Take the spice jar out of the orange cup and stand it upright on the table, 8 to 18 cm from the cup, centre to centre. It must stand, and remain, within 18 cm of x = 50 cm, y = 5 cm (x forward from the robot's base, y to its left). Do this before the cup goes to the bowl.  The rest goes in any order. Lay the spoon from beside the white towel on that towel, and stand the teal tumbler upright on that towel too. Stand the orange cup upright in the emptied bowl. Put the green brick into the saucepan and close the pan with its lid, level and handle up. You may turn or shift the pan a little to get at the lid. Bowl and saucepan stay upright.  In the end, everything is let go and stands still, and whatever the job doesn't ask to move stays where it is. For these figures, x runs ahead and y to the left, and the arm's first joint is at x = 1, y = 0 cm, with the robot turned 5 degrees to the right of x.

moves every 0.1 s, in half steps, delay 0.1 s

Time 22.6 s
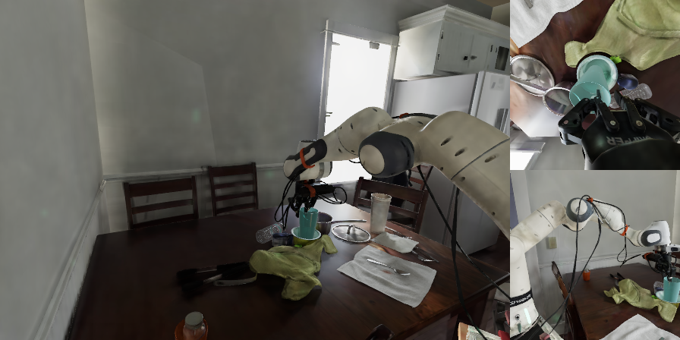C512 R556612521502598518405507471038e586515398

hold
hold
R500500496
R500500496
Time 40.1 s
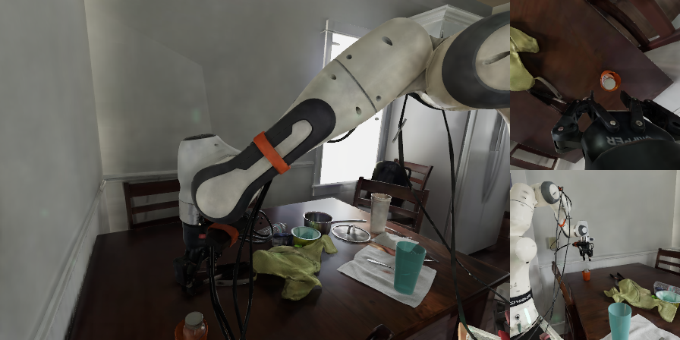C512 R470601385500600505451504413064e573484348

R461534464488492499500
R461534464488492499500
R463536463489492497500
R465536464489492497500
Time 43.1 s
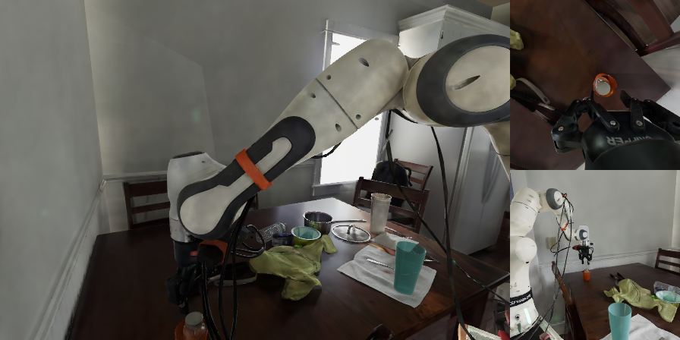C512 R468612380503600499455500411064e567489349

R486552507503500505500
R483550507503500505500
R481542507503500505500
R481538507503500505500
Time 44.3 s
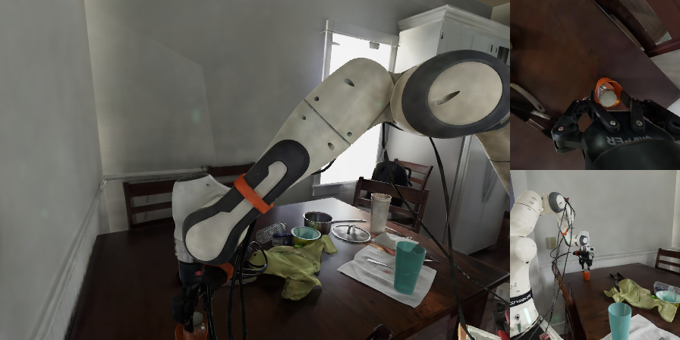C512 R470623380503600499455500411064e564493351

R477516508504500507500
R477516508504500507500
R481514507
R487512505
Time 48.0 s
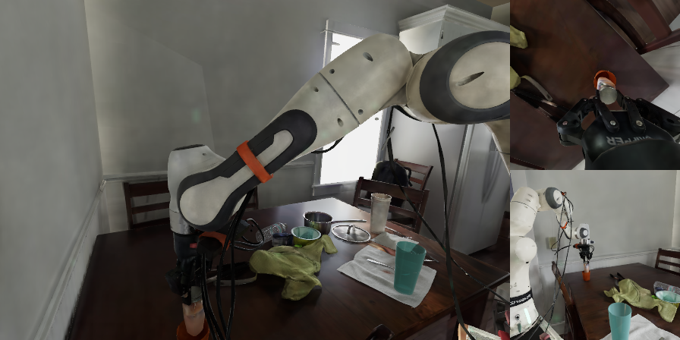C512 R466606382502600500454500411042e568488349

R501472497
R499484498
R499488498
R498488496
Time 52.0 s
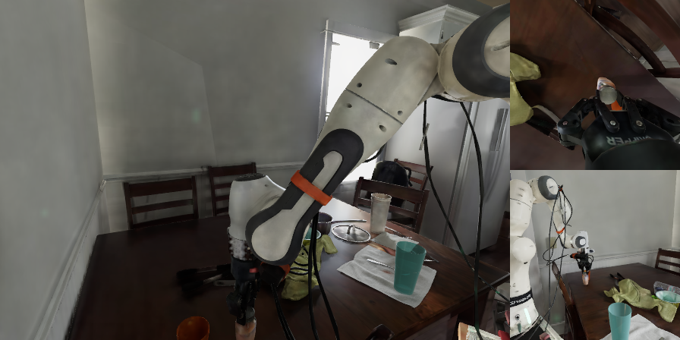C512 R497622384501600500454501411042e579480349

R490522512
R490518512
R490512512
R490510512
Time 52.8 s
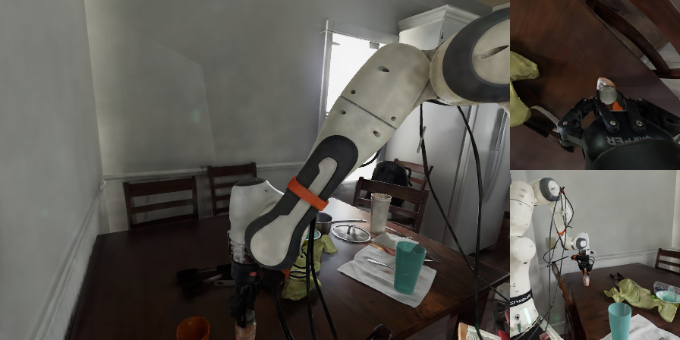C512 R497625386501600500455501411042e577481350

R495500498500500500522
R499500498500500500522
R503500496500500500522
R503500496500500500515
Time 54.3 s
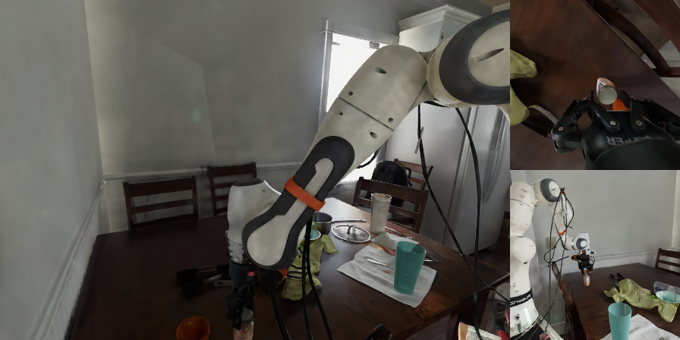C512 R496625386500600500455500411064e576482351

hold
hold
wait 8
R499474498
R497450499
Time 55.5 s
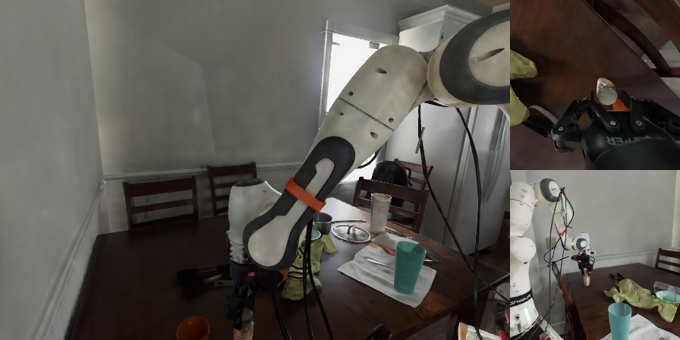C512 R496625386500600500455500411064e577481350

R480434492501498502524
R466428486501498502524
R449446479502496504521
R432466477502494504511
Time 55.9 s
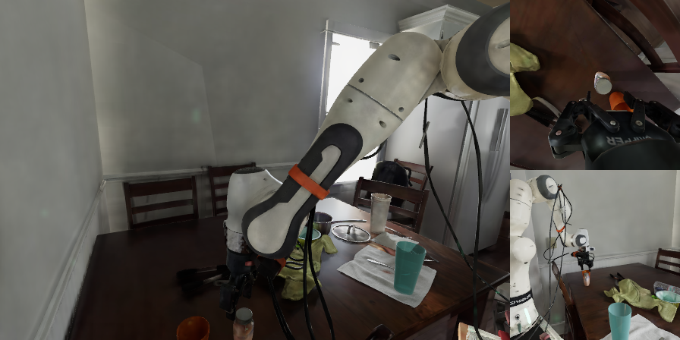C512 R492617385496600502456500410082e580479349

R421486478502494504500
R420498481502496504500
R433508488
R437514492503500501500
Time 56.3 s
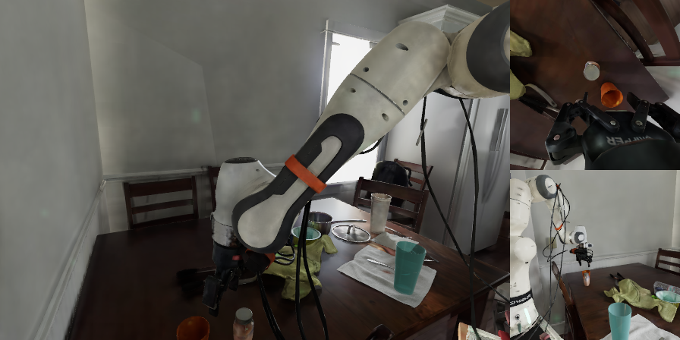C512 R483612381491600503460499408088e579479347

R442516496503500501500
R445516499
R454516502
R456516503503502501500
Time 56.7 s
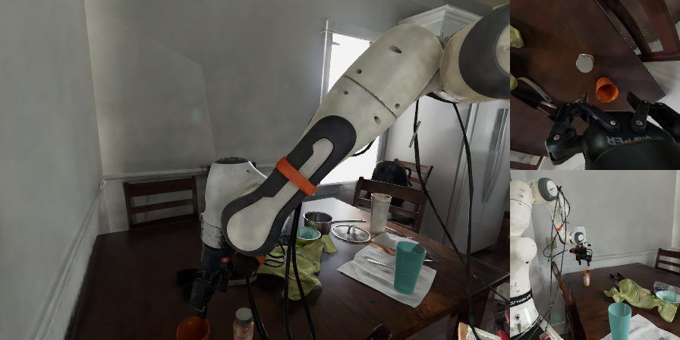C512 R476611379489599503462499407088e577481346

R461514502
R461514502504500500500
R463514503
R463514503
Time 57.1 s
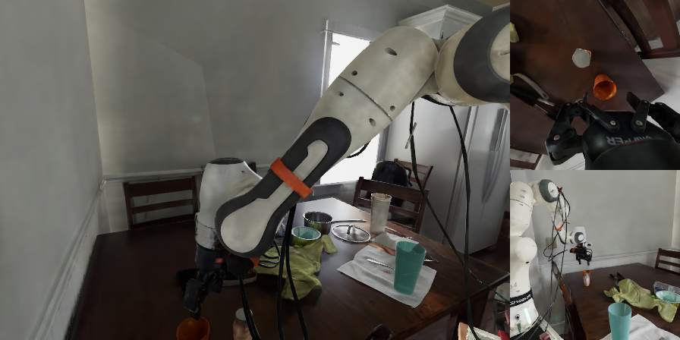C512 R473611378488599503463499407088e575482346

R463516503504502500500
R469516505
R474516507
R478516509
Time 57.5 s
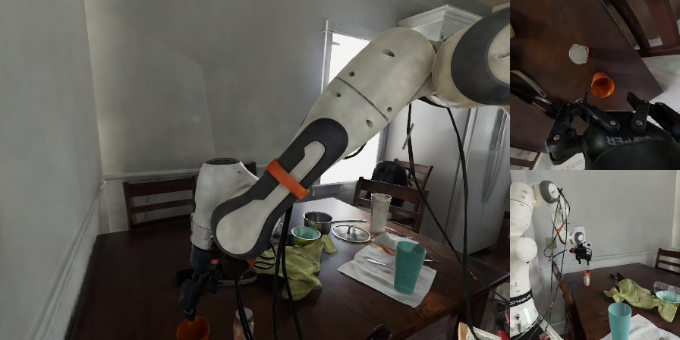C512 R471611378487599504463499407088e574483346

R480516510
R484514508
R489512506
R493506504
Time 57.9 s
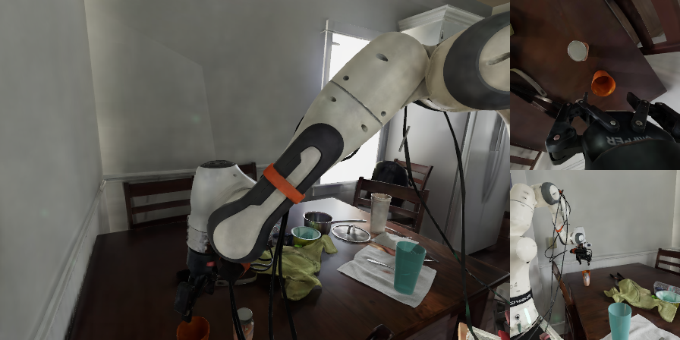C512 R469613378487599505463500407088e572484347

hold
R502496504
R505494502
R506496499
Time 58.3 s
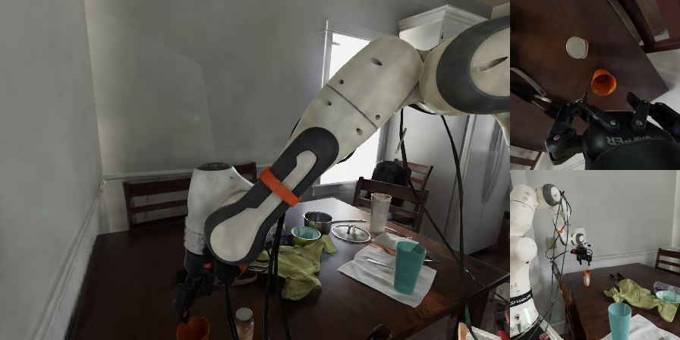C512 R468614379487599506462500407088e571485347

R507496496
R507496496
R507496496
R506496499
R506496499
R502518499
R498538501
R495560503
R489578506
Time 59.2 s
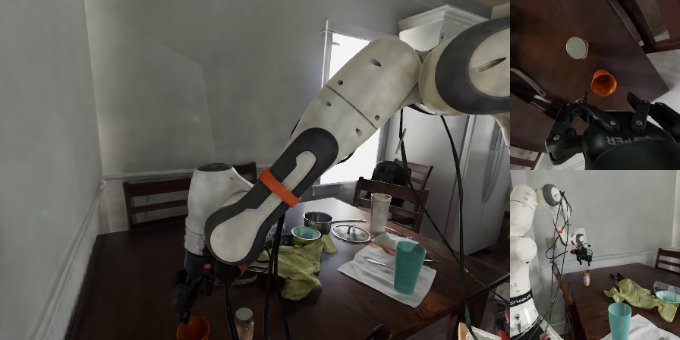C512 R468615379488599505462500407088e570486348

R485566506
R478562509
R473554509
R472548510
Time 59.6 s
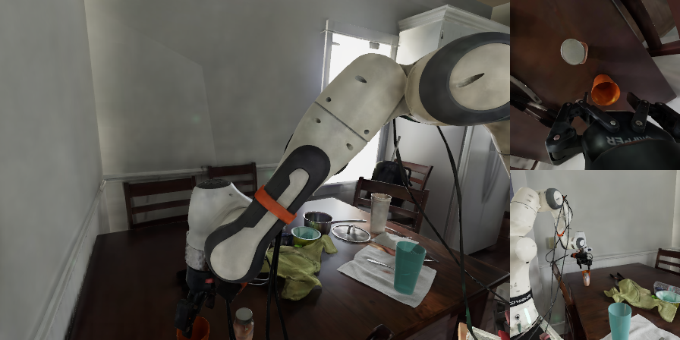C512 R469624379490599505462500407088e567490349

R474540511
R476536510
R478534509
R478532509
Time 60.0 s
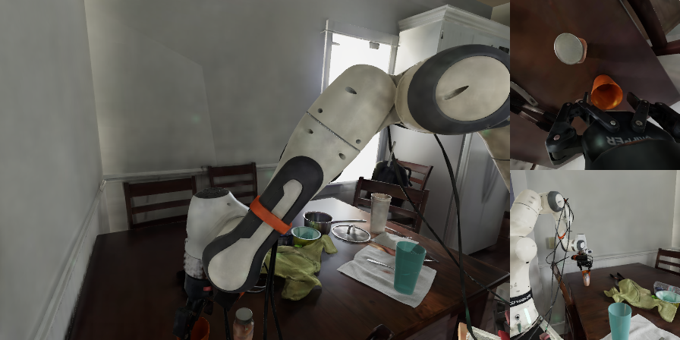C512 R469628379490599505462500407088e564492350

R478532509
R478532509
R478534509
R480528508
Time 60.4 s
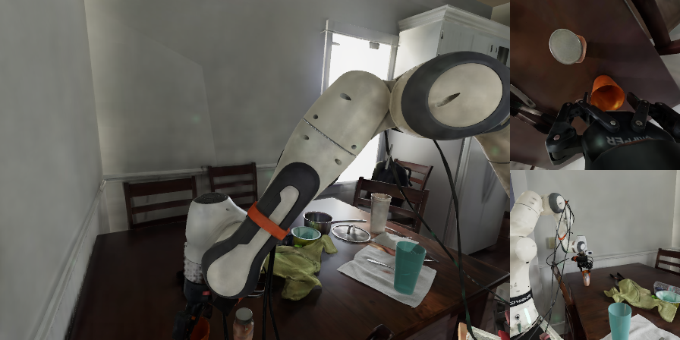C512 R468631379490599505462500407088e563494350

R482522509
R482518509
R482514509
R482512509
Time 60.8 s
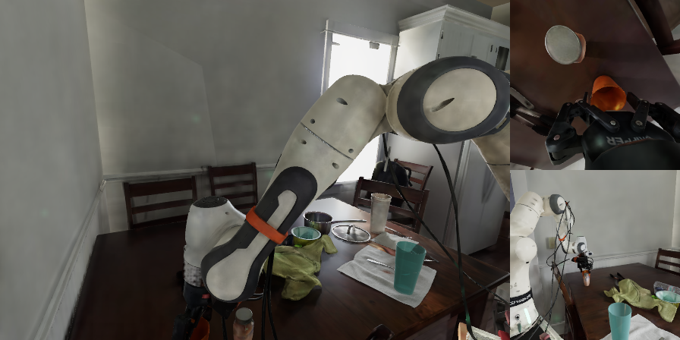C512 R468632379490599505462500407088e562495350

R484512508
R486512507
R491510505
R495506503
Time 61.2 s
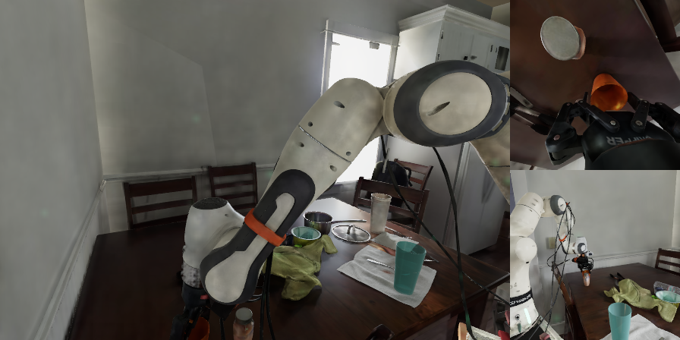C512 R466634380488599505462500407088e561496351

hold
hold
R501496502
R503496501
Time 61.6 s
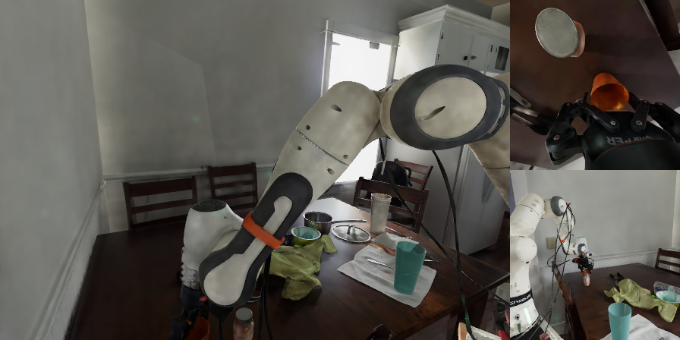C512 R465634380487599505462500407088e560497351

R504498500
R504498498
R504498498
R504498498
R504498498
R504498498
R504498498500500500460
R504498498500500500460
R504498498500500500460
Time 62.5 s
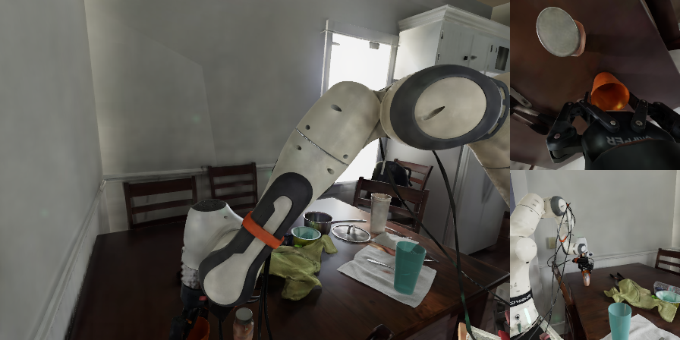C512 R465634380487599505462500407077e560497351

R504498498500500500460
R504498498500500500460
R504498498500500500460
R504498498
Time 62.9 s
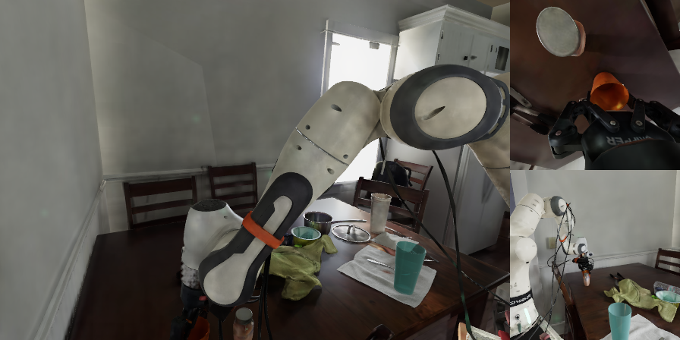C512 R465634380487599505462500407077e561497351

R504498498
R504498498
hold
R502472499500504500490
R500444500500508500490
R500404500500514500490
R505376497499520498490
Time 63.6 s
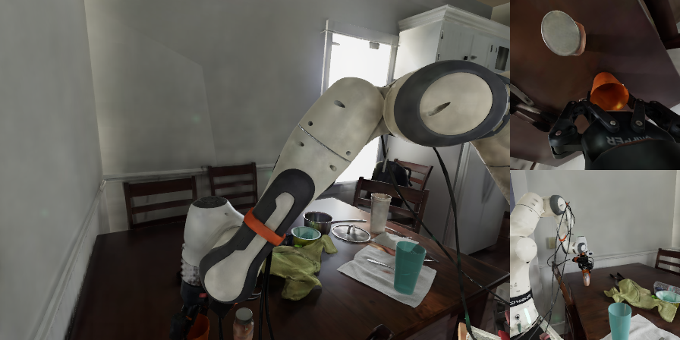C512 R464629381486599507460501408077e563494350

R518364504498524496490
R528366515495526496490
R543394531495526496490
R551422546495526496490
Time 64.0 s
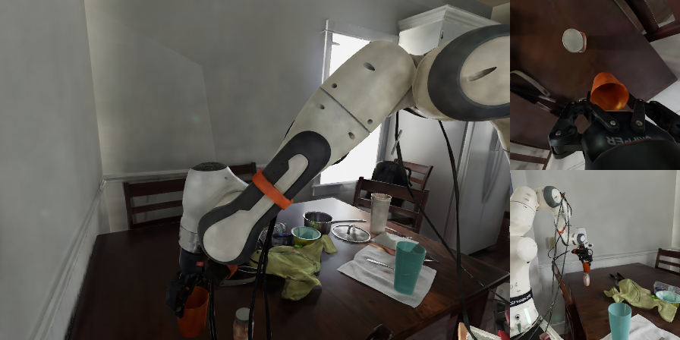C512 R465611383486599508452501412077e570486347

R559458557495524496490
R562480562495522496490
R561496565494522497490
R559500566495520498490
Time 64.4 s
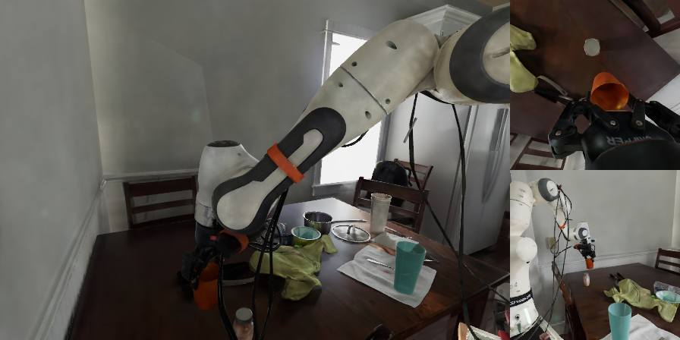C512 R474603395488599511442502419077e577481348

R555500566493520499490
R552498565494518501490
R549496567494518501490
R549496567495516503490
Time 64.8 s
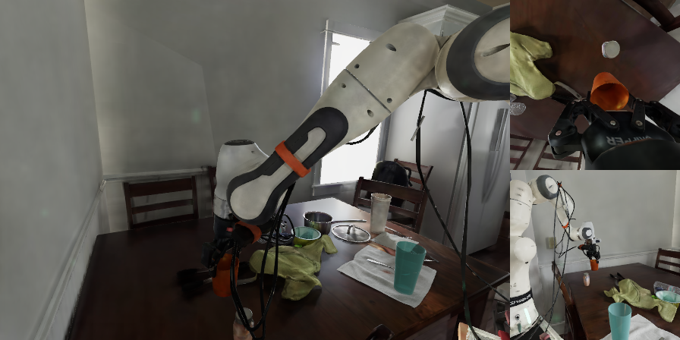C512 R482604405491599511435502424077e579480350

R547496568495514503490
R547496568495514503490
R545496569496512502490
R543496570497512504490
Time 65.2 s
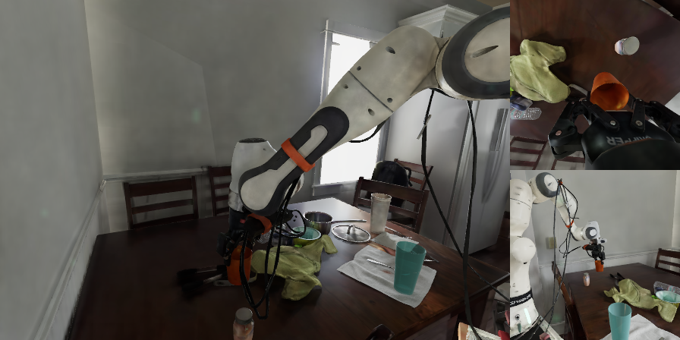C512 R491604416492599512428502431077e581479353

R543498570496512505490
R542498573496512505490
R543498574496512505490
R541498575497512504490
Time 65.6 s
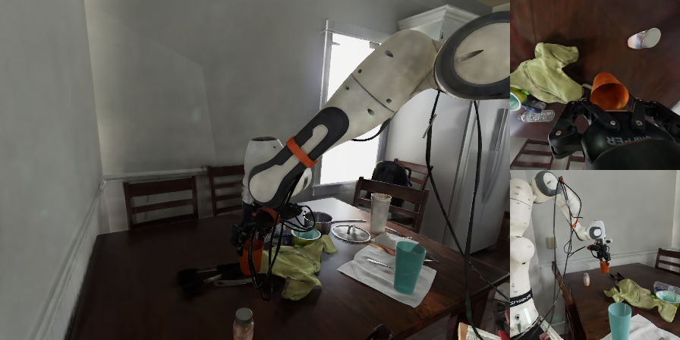C512 R500603428493599512423502437077e583479355

R539498575497512504490
R537500575497512504490
R535500576496512505490
R535502581497512504490
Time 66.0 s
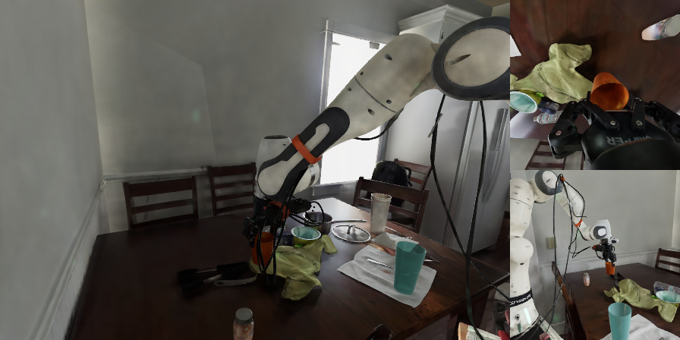C512 R509603439494599513418502443077e585479358

R533502584497512504490
R530504588497512504490
R528508589496512502490
R528510589496512502490
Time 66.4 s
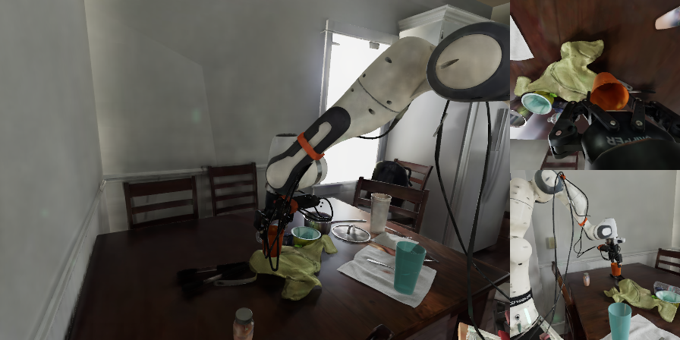C512 R519602451494599514413502451077e587479362

R529510591496512500490
R528510589494510501490
R529510591494510501490
R531510590494510501490
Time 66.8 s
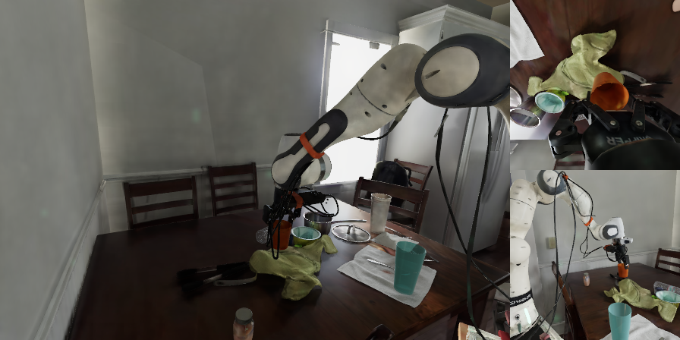C512 R526602462495599515410502457077e587481366

R531510590494512501490
R531512590494512501490
R529512591494512501490
R529514591494512501490
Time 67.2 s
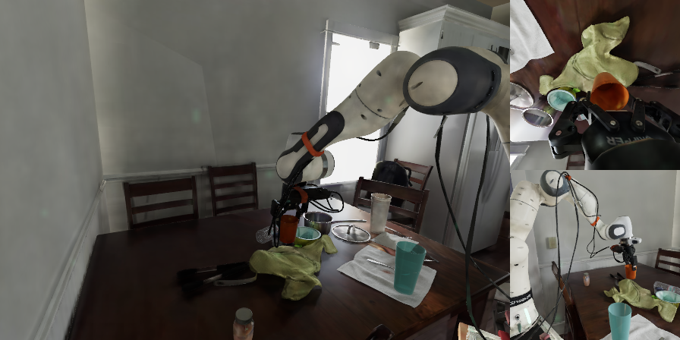C512 R534602474496599515406502465077e587484370

R530516593494510501490
R530518593495510503490
R530522593495510503490
R530526593495512503490
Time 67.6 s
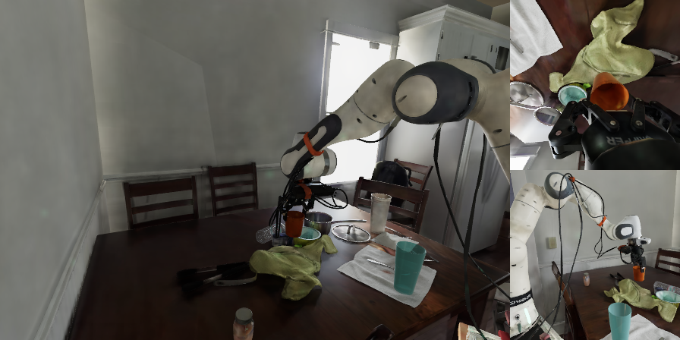C512 R543602487497599516404502473077e587488377

R530530593495512503490
R530532593495512503490
R529536591495510503490
R527538592495510503490
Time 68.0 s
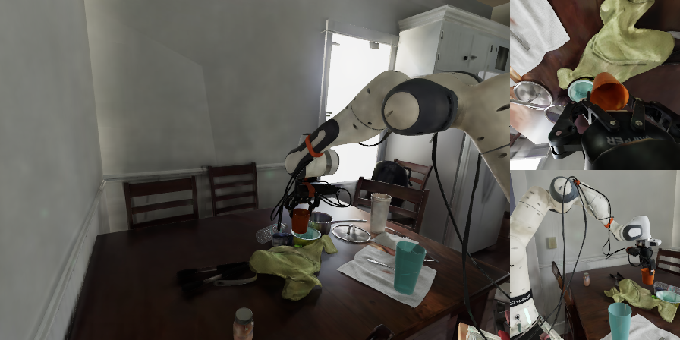C512 R550604497499599516402502480077e587493383

R527542592493512504490
R525544586493510504490
R512538570495508503490
R507536562495506503490
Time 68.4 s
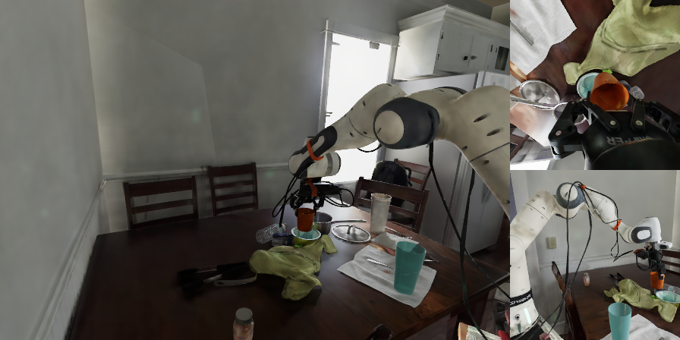C512 R559608509500599516401502488077e588501390

R500534552495506503490
R500532547494506505490
R496528540494506505490
R496528536494506505490
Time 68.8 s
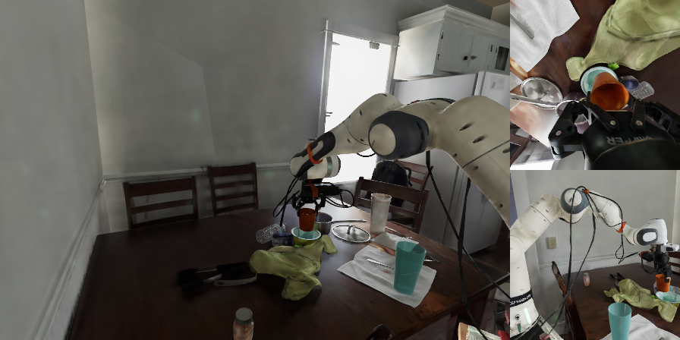C512 R561610514501599516401502490077e588505394

R493526531496506505490
R491524527496506505490
R492524524494504505490
R494524523494504505490
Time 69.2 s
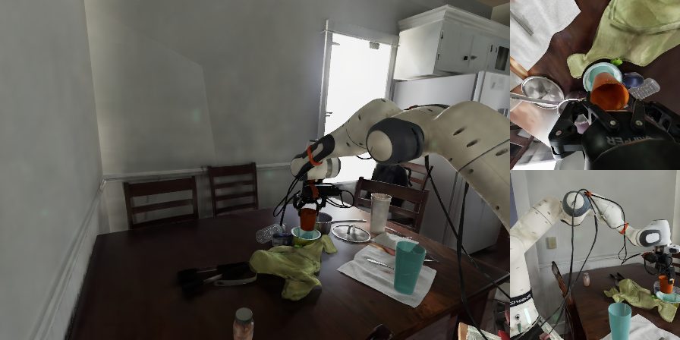C512 R563611518501599516400503492077e589509397

R497524524494504505490
R493524522494504505490
R490522516494504505490
R486520512494504505490
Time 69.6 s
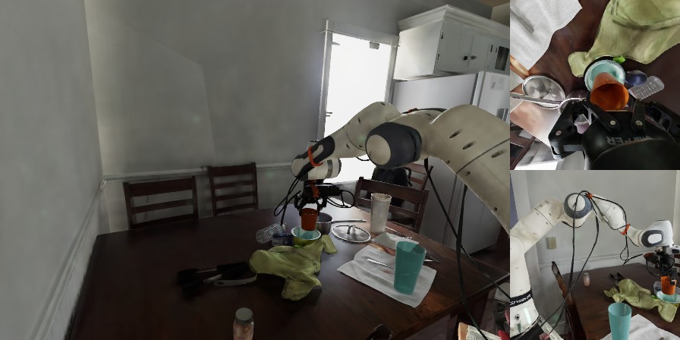C512 R565612520501599516400503493077e589511398

R484520508494502505490
R483518507494502505490
R485518506494502505490
R485514510
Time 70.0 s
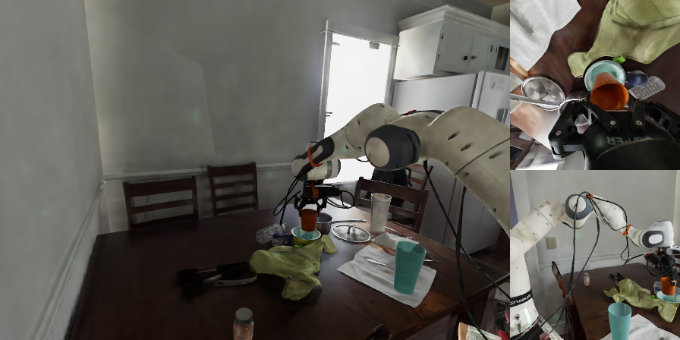C512 R564614519501599514400502494077e589513399

R487504514
R489496513
R491490509
R495490503
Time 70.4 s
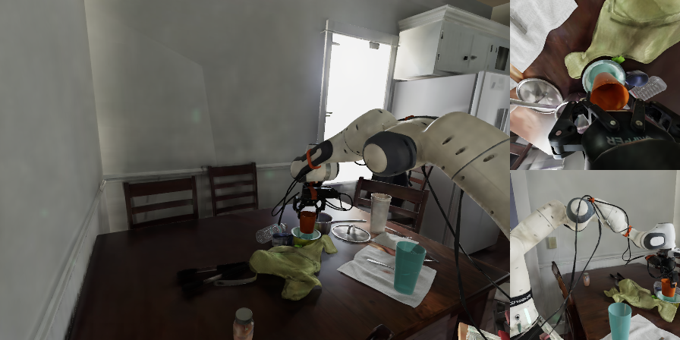C512 R563616521500599513400500494077e590516400

R497492499
R500498496
R502500495
R502500495
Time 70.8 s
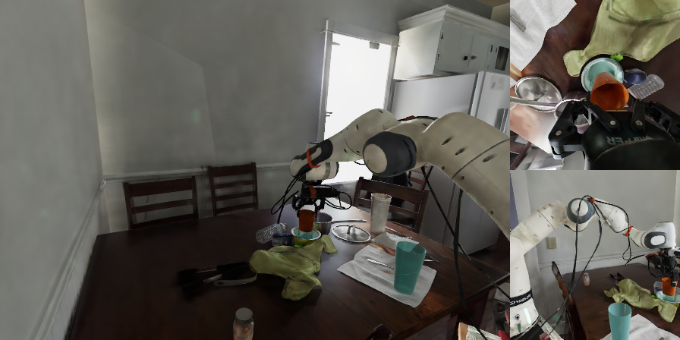C512 R562615521499599513400500494077e590516400

R502500495
R502500495
R502500495
R503500496
R503500496
R503500496
R503498496
R501498497
R501496497
R501496497
R501516497
R501536497
R500556500
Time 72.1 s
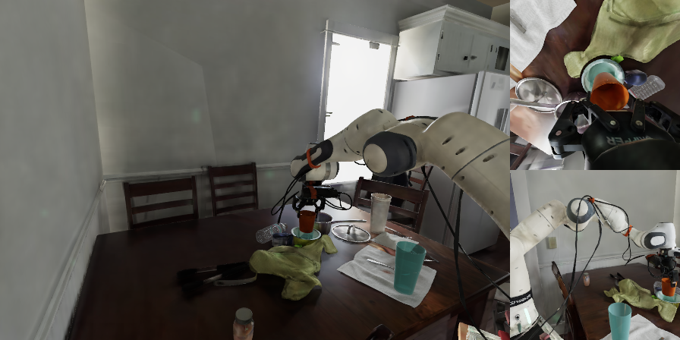C512 R563616520499599512400500494077e590516401

R498566505
R498562514
R499558519507500501490
R498550522507500501490
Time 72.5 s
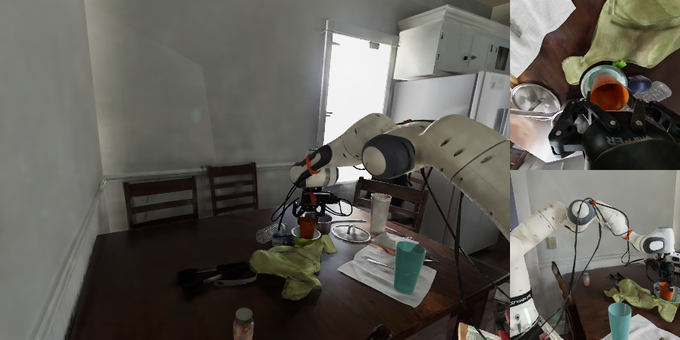C512 R563623518500599510400501494077e589518401

R496542522507500501490
R495532521507500501490
R493530522505500502490
R493528522506500503490
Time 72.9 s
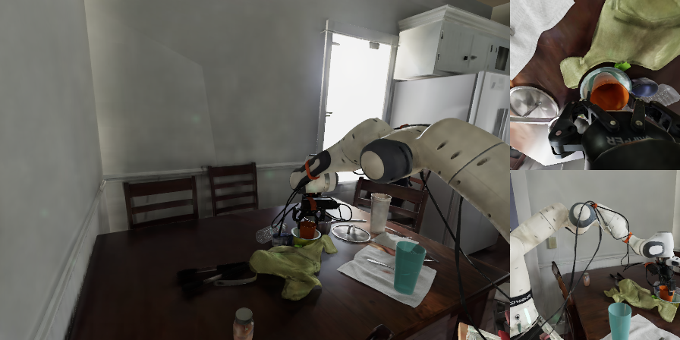C512 R563628518500599511400501494077e589520402

R494528523506500503490
R495530525508500503490
R497530524507500501490
R494524523507498501490
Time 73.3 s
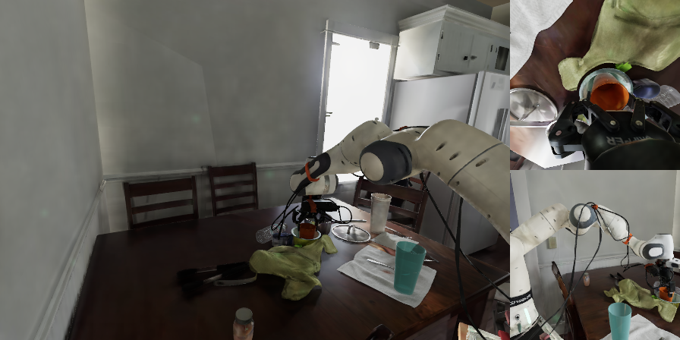C512 R563630518500599511400501494077e589521402

R494520523507498501490
R494514523507498501490
R494512523505498502490
R494512523505498502490
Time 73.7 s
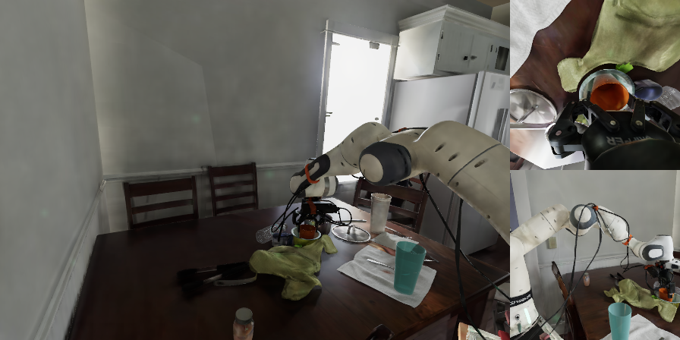C512 R563632518500599511400501494077e589522403

R494512523505498502490
R496510522
R496510518
R498506513503500501514
R497502506503500501511
